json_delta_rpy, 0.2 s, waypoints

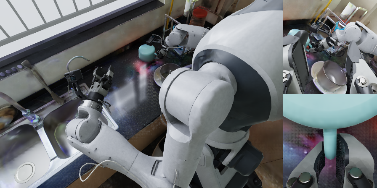R 489 -149 32, 40 16 -90, 36 -93 -1, 11. L 343 282 340, 59 -79 14, -69 -41 60, 37. Camera -65 440 813, 42 -34 -84, -63 -78 0

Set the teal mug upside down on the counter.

{"right": {"position": {"x": 1.5, "y": -1.0, "z": 0.4}, "rotation": {"roll": -0.3, "pitch": -0.4, "yaw": -0.5}, "grip": 0.37}, "left": {"position": {"x": -0.2, "y": -0.2, "z": 0.1}, "rotation": {"roll": -0.1, "pitch": 0.0, "yaw": 0.0}}}
